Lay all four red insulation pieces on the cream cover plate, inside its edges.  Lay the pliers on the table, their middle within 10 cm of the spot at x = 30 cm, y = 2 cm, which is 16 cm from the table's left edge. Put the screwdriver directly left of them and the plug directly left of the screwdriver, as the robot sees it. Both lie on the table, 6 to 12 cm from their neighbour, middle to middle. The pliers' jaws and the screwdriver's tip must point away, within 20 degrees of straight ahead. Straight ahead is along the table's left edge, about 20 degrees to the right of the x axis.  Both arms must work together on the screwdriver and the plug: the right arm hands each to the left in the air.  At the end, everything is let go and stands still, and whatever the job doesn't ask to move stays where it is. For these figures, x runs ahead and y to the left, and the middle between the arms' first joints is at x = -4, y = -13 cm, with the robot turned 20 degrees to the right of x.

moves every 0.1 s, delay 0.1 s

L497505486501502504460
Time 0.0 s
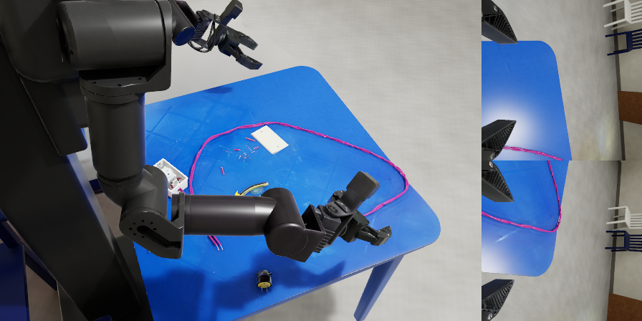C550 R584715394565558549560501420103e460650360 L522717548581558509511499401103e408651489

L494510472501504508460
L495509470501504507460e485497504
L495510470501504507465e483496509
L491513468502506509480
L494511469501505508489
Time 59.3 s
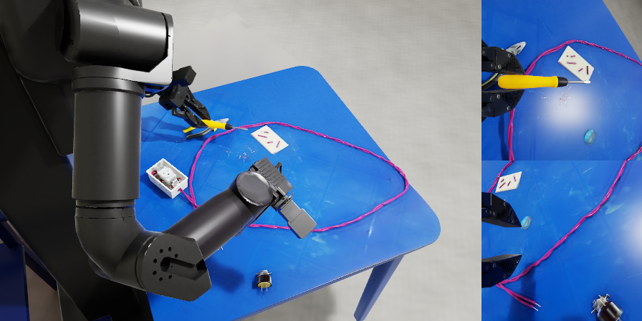C550 R513723404494591542426524438041e464628321 L475732488561579497471519406022e385624529

R502506471498506502500 L482507520499493503490e488493499
R502506471498506502500 L480508517498492503490
R502507467499508503500 L480507520497490503490
R502506474498506502500e492495496 L483506517499493503490
R501506476498506502500e491497497 L485505515499493502490
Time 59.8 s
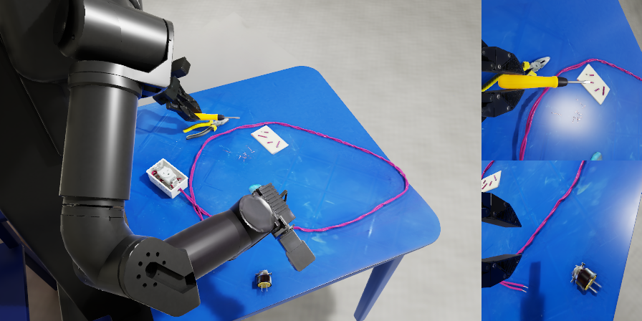C550 R515726390495591541418519447041e461623316 L467735498558581503485514402022e380620530

R502507473499508502500 L484506518497490502490
R503509466498509503500 L480509521497489503490
R501508467498509503500 L482508520497489503490
R502508470498509503500 L483508517497488503490
R501509472498509503500 L485508516497488503490
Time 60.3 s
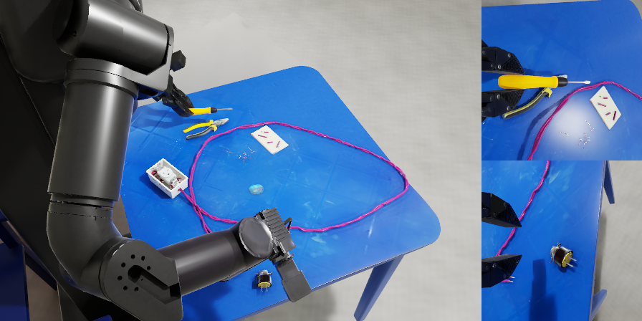C550 R515730376497592539410514459041e458620314 L460738506554584508503508400022e377618529

R502508475498510503500 L487509512497489503490
R501508477498510503500 L489508511497489503490
R501507480498509503500 L491508509497488503490
R501507482498509503500 L493507507497488502490
R501504489499506502500 L495505503498493501490
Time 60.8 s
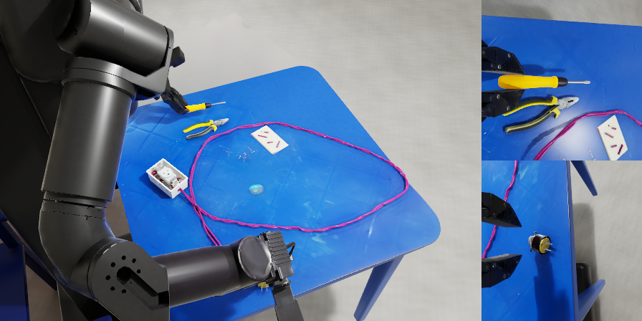C550 R516734365498593537404509474041e456620314 L456741512548587514524503403022e376619527

R500504491499506502500 L496505502498494502490
R500505490499507502500 L496506503498492502490
R500504491499505502500 L498505502498493501490e496506490
R500504492499505502500 L498503501499496501490
R501504493499507502500e492508507 L497502500
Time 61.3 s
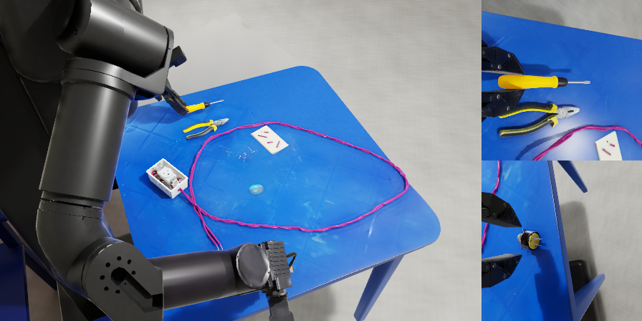C550 R516736361499593536402505483041e454621315 L455743513545588516535500406022e375621524

R501504494499507502500e491509507 L497502500
R503504496499508502500 L498501500
R503505495499508502500 L498501500
R502503498500505501500 L498501501
R501501499
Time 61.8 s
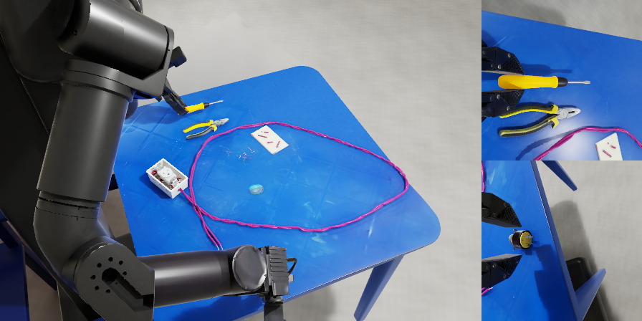C550 R516738358499594535400501495041e451624317 L455743513544588517536500407022e374621524

hold
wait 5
L499507501
L498515502
R500515498499503500488 L500515501
R501529496499505500488 L503512500
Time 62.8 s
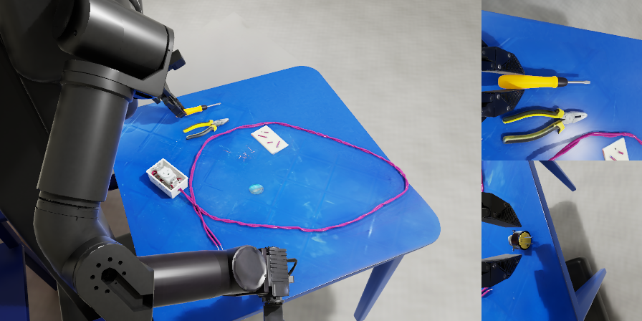C550 R516739358500594534400501497040e451625318 L453748514543589517536500407022e374623522

R498530500500504501491 L504507500
R500524504 L504504500
R501514504 L504501500500500499518
R500507503e500507507 L503499499500500499518
R500503502500500500470e498504505 L503499499500501499515
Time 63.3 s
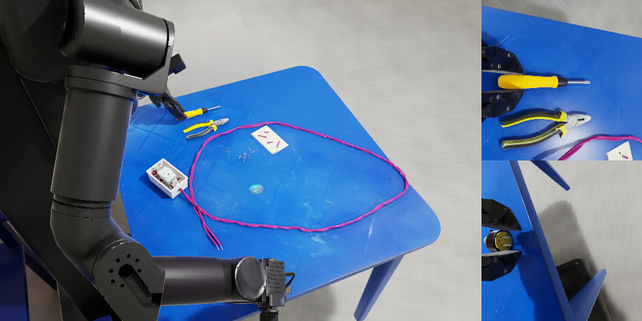C550 R516750358501594534400500502030e454631323 L453751514543589517536500407028e375625520

R500501501500501500470 L502499499500501500506
R501500499500500500480
R500500499500500500485 L502499500
R500500500500500500485
R500500500500500500485
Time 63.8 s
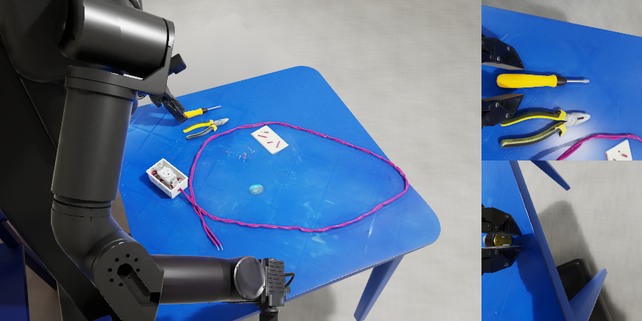C550 R516751358501594534400500503015e453631324 L454750514543589517536500407038e375625520

R500488505 L503489497
R500476511 L505480495
R497476522500499499490 L508478490498497500500
R495480528500498498490 L509480487496495500500
R493482533 L512479485495494500500
R493489523501499499490 L507486491497496500500
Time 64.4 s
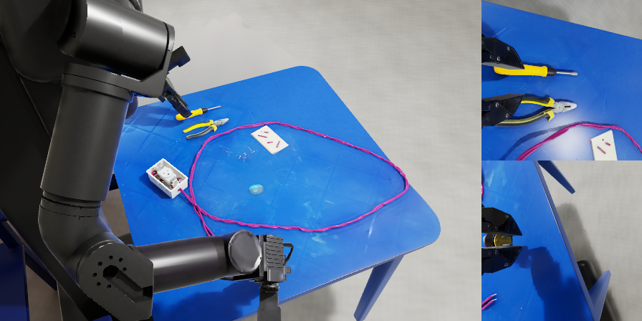C550 R516741367503594533400502502015e449630323 L458741510542589516541497409038e375622523

R494491526501498498490 L510488489496496500516
R493492530 L511488486495493501516
R491490538502498499490 L517484483494493500512
R495493526e492507510 L513489489496495500505
R495494526501498498490e492508512 L514490490496495499500e499508489
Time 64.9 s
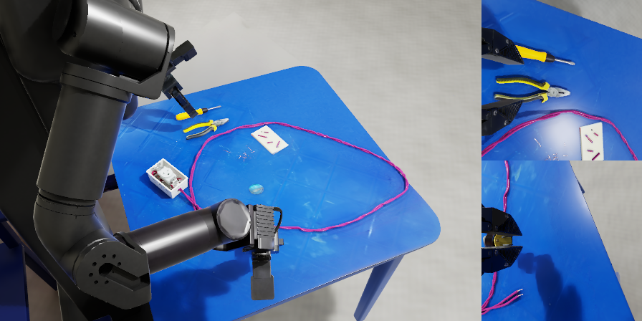C550 R513736381504594534400504499015e445632326 L463734503540591513550490414053e375623522

R495493532 L516489485495493500500e499511486
R493492538501498498490 L517487482494492500500
R494493538501498497490 L519487481493492500500
R493494539502498498490 L520487483493491499500
R494495535502498498490 L519488485494492499500
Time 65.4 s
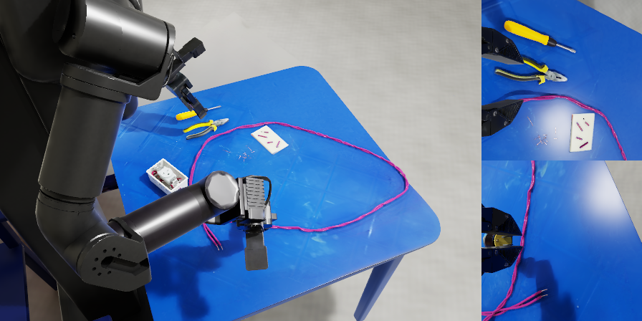C550 R511733396507594534400509497015e443636333 L470729495537592508561483422054e375628516

R495495535501498498490 L518489484494492500500
R494495537501497498490 L520489483494491500500
R495495533501497498490 L517490485495492499500
R495496531501498498490e497509517 L517491485493492499500
R494496535501498497490 L517491482492490500500
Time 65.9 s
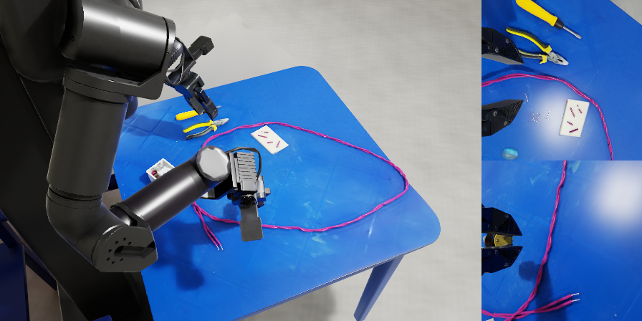C550 R509731412510593535401513493015e443641340 L478724487536593504571475435054e378635509

R494497528 L515492489495492500500e505512481
R495498528501498498490 L516492486494492500500
R497498531501497497490 L518492484492489500500
R493497538502497497490 L520492482491488500500
R496497534501497497490 L518493483491488500500
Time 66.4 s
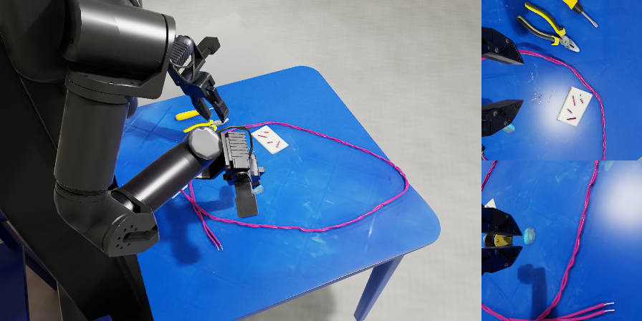C550 R507730427513592536402518490015e443645349 L486720479534594498582469451054e381640499

R495498533501497497490e513507512 L517493484491488500500
R497498530500497497490e515506510 L516495485490488500500
R497498528500496497490 L515496486490487500500
R498498527501497496490 L513497488491487501500
R498499523501497496490 L512497488491488501500
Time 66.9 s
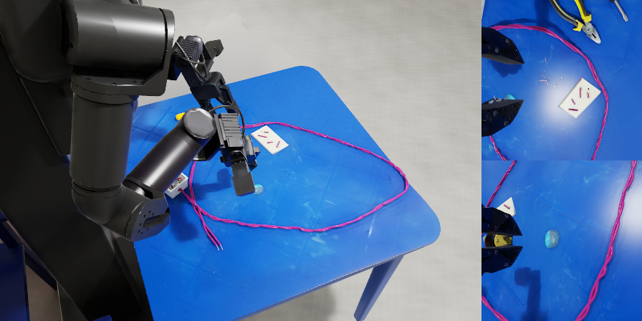C550 R506729441517591538404524485015e447648355 L493717471535593490590463476054e386645488

R498499520501497497490e513503506 L511498490492489501500e509504493
R500499513e515502501 L507499494495493500500e506502505
R501499510500498498490 L506499494495494500500
R501499511500498497490 L505500495494492501500
R500499510500498498490 L505500495494493501500
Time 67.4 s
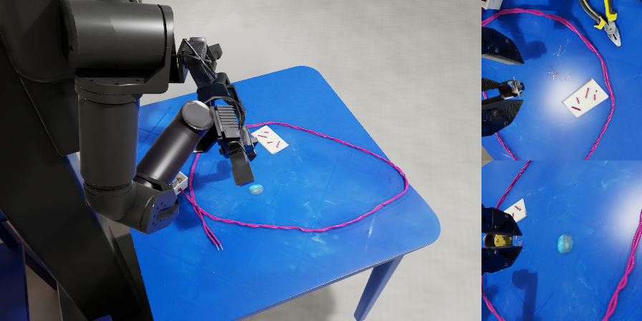C550 R506729449520590539406528482015e450649358 L498716467536592484593463496054e389647484

R500499509500498498490e511501500 L504501496495493501500e504501506
R501500508500498497490e513501499 L504501497494491500500e504501509
R501500507500497497490 L504501496495493500500
R502500507501497498490 L503503497494492501500
R503500507501497497490 L505503495492490501500
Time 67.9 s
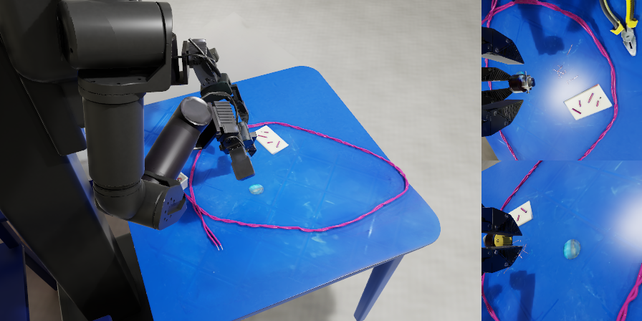C550 R506728453522589540408532480015e454650360 L500716465538590480592464513054e390647484

R503500504 L503503499495492501500e503501506
Re508500499 L499502499498497500500e501500512
Re507500498
hold
hold
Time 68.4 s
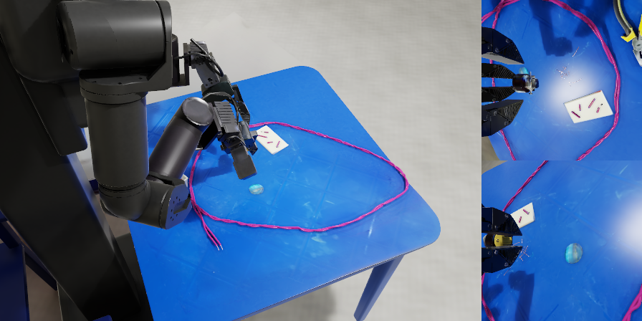C550 R507729454523588541409534478015e456650359 L500717465539589478591466523054e391648484

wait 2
L505509497
L509516496
L509517496
L508513497e513503511
L506511497e512503514
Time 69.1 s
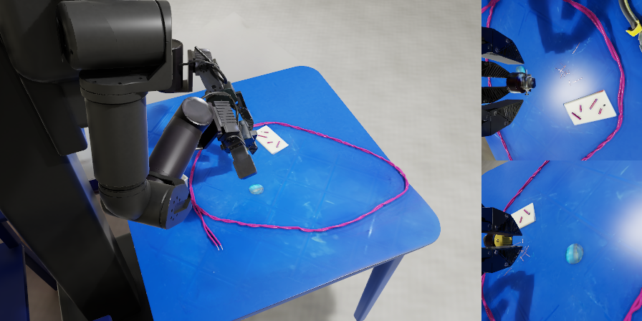C550 R507729454523588541409534478015e456650359 L503723463539589478591466523054e394649484

L505509500
L505507500
L504507499
L504506499e508501509
L503504499e507501511
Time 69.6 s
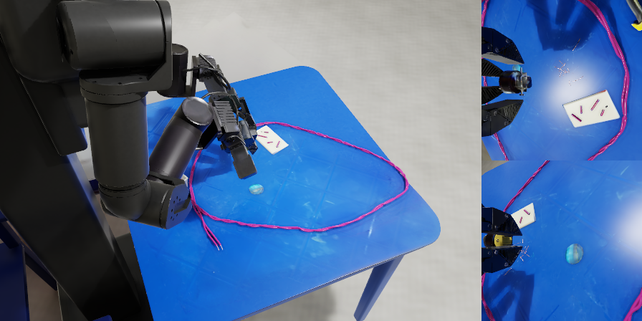C550 R507729454523588541409535478015e456650359 L505727462539589478591466523054e398649487

L503504502
L503504500
L501503500500500501460
L501501500499500500460
L501500500500500500460
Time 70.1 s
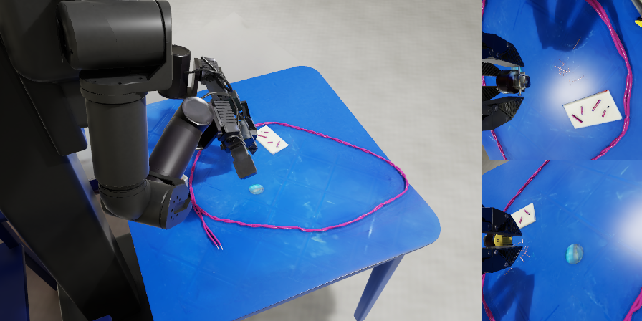C550 R507729454523588541409535478015e456650359 L506728462539589477591466523040e400650489

L500501501500500500467
L500501501500500500467
L500500501500500500467
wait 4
R499500500500500500515
R499500500500500500515
R499495495500500500513 L496501509
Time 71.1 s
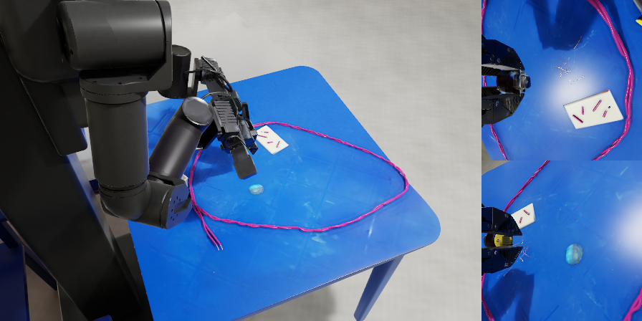C550 R507728454524588541409535478020e456650359 L506728462539589477591466523035e400650490

R500490489500500500506 L492501517500500501490
R501490484e505496484 L486501527500499504490e493495520
R502492483e506495483 L483502530499499505490e492494521
R502494487 L487501526500499503490
R502495489 L486502526499499503490
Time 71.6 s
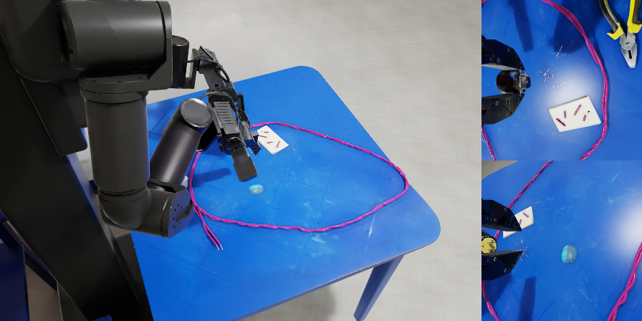C550 R507724449523588541409535478029e458648353 L502729473535591477592470524035e397648497

R502497487 L481503526498499504490
R503497486 L480503534500499505490
R502498491 L487502519500500503490
R502498492 L487502520500499502490
R502498490 L482503523499499503490
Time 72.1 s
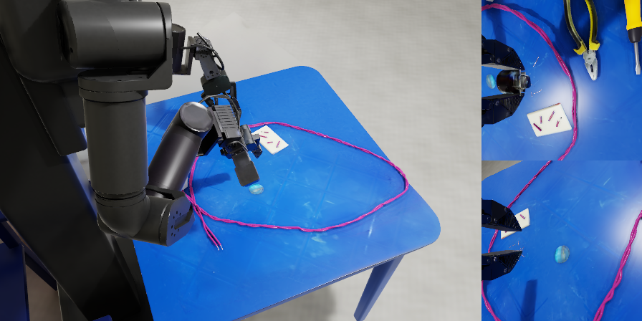C550 R508722444523588541409535478029e458646348 L495730485530592475594476526035e393644504

R503498487 L479504533500499504490
R502499491 L486503520499499503490
R503499492 L485505521500499504490e494496504
R503498491 L481505523499500504490
R504498488 L479506531499498504490
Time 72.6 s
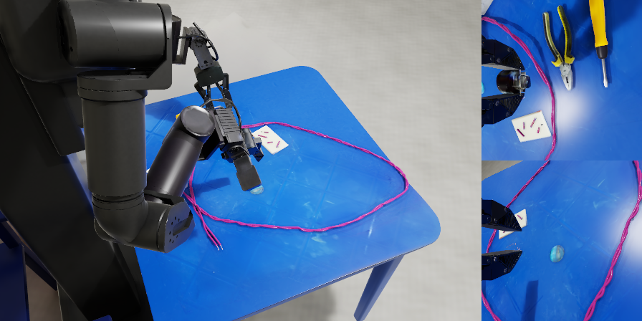C550 R509721440523588541409534478029e458645345 L487731497526593474594481527035e390641509

R503499492 L485505521500499503490
R503500493 L485505520500499503490
R503499492 L482506523498499504490
R504499489 L478508533499499505490
R503499493 L485505521500500503490
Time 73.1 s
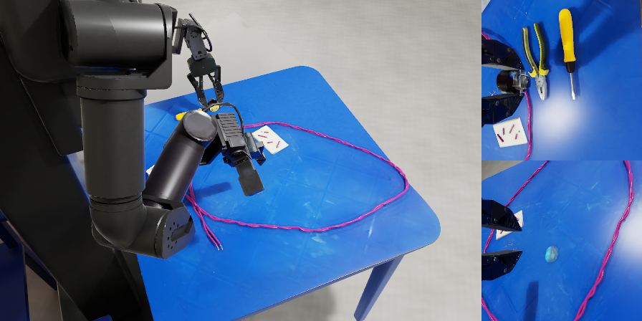C550 R510720436523588541409534478029e458643341 L479733509521594473595487530035e388637515

R503500494 L485505520500499503490
R503499493 L482508522499499504490
R504499490 L478510532500499505490
R503500493 L487506520500499503490
R502500494 L488506521500499503490e503500502
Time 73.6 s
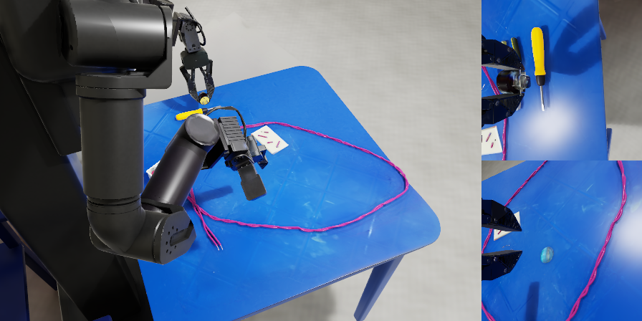C550 R512720433523588541409535478029e458642338 L471737521516595472595494531035e388634520

R502499494 L485510523498499503490e505500504
R503500492 L482513530499498504490
R503500494 L490507519
R503500494 L492510517500499502490
R503499493e496498497 L488517519
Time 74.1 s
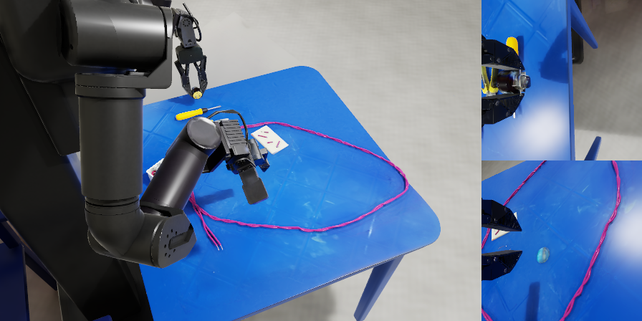C550 R512720430523588541409534478029e458641336 L464741532511595471595499532035e390633522

R503500493e495498498 L489514518
R502500493 L495513510
R502500493 L499516505
R503500493 L498513502
R504500493 L501507499
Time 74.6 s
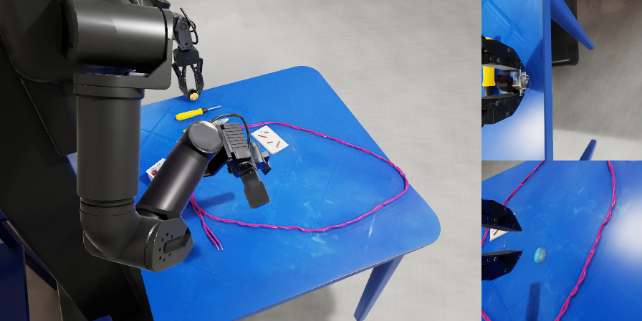C550 R513720427523588541409534478029e457639334 L460749538510595471594500533035e395634524

R503500494 L502502498500500500519
R503500493 L501501498500500500519
R502500496 L499486501500501500516
R502500498 L498471504500501501507
L496479504
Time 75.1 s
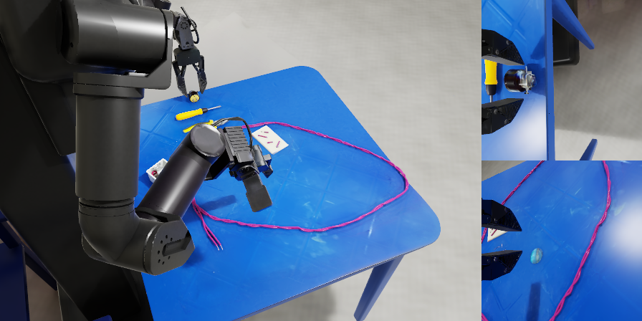C550 R514720425523588541409534478029e458638333 L461746539510595470595500533051e394633524

L496480501
L495472499
L497466502e481490500
L495475501e485494498
L497481498
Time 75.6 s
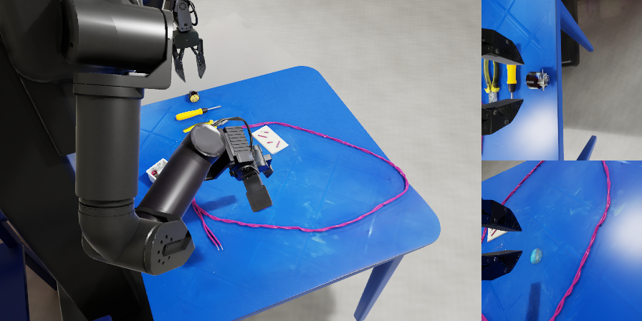C550 R515719425523588541409535478029e458638333 L460731541510595471595500532052e387628526

L497482497
L498483499
L497487499
L497490499
L498492499
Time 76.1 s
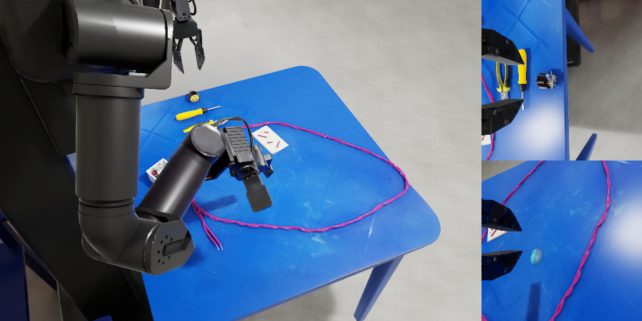C550 R515719425523588541409535478029e458638333 L460723541510595471595500532052e383625527

L498493499e496491506
L498493498e496489507
L497493499
L497494498
L498496499
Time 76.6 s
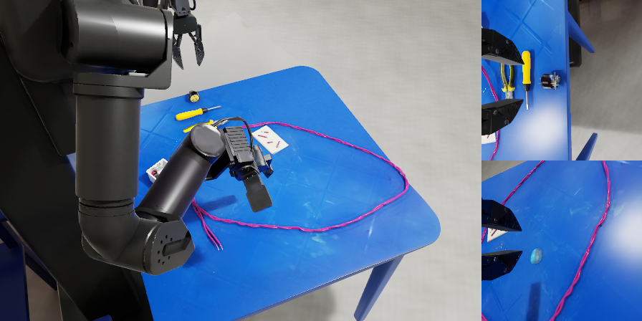C550 R515719425523588541409535478029e458638333 L460719541510595471595500532052e381622529

L498499498
L498500498
L498500499
L499501499
L499501499
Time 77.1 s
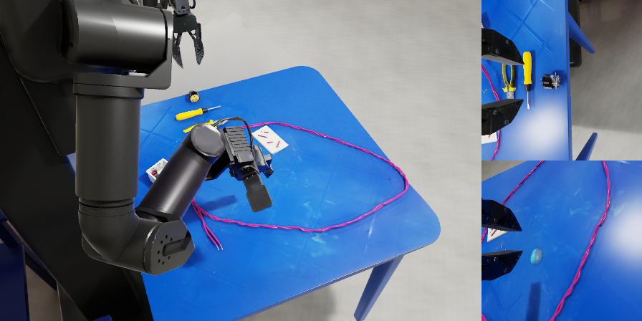C550 R515719425523588541409535478029e458638333 L460718541510595471595500532052e381622529

hold
hold
hold
hold
hold
